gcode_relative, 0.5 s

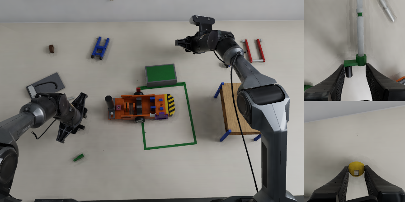R 588 -154 46, 52 27 -81, 8 -96 -27, 30. L 292 239 36, 13 -6 -99, 90 -42 14, 39. Camera 3 3 850, 41 -1 -91, -2 -100 0

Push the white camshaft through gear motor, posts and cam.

T1 G91 G1 X-38.5 Y18.5 Z11.3 A6.4 B13.3 C-11.9 S0.0
T2 G91 G1 X1.7 Y10.8 Z7.0 A2.6 B0.4 C-20.1 S0.0
